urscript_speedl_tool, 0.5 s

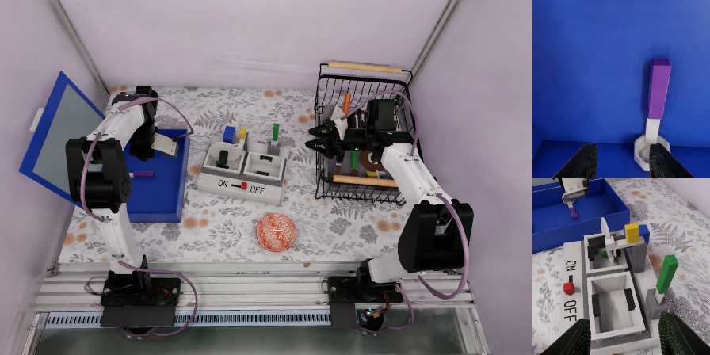R 152 689 517, -85 42 32, 36 1 93, 37. L -345 842 559, -26 96 8, -2 7 -100, 31. Camera 937, 3 87 50, 100 -4 0

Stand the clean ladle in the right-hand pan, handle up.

speedl(in_tool([0.000, 0.000, 0.000, 0.00, 0.00, 0.00]), a=5) # right
rq_move(152) # right
speedl(in_tool([-0.002, 0.017, 0.018, -0.05, 0.00, 0.00]), a=5) # left
rq_move(170) # left
